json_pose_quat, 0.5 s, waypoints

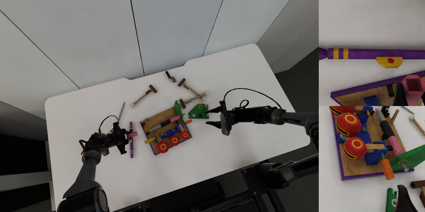R 304 -158 147, 39 72 -57, 90 -16 41, 44. L 357 225 73, 12 -41 -90, 99 -4 15, 21. Camera 197 119 916, 29 -10 -95, -33 -94 0
{"right": {"position": [0.304, -0.158, 0.147], "rotation": [0.126, -0.619, -0.635, -0.445], "gripper": 0.044}, "left": {"position": [0.357, 0.225, 0.073], "rotation": [0.196, 0.714, 0.665, -0.097], "gripper": 0.021}}

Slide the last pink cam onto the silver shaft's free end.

{"right": {"position": [0.304, -0.157, 0.147], "rotation": [0.125, -0.619, -0.634, -0.447]}, "left": {"position": [0.347, 0.191, 0.056], "rotation": [0.203, 0.666, 0.700, -0.159], "gripper": 0.000}}
